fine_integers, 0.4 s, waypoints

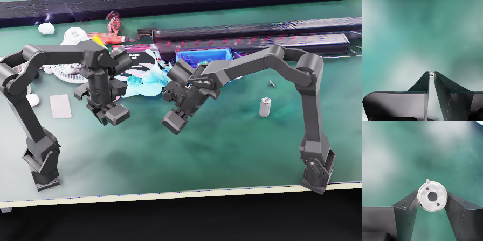R 190 14 64, 24 41 -88, 87 -49 0, 29. L 163 231 81, -1 2 -100, -68 -73 -1, 5. Camera -828 -13 1036, 72 1 -69, 1 -100 0
19044,1399,6396,-24450,-14215,-6176,2863,16266,23058,8139,-29103,11487,275,510

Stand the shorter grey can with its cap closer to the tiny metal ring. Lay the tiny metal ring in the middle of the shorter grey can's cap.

17304,6886,4501,-23328,-15621,-5895,2237,16259,23048,8151,-29102,11495,266,115
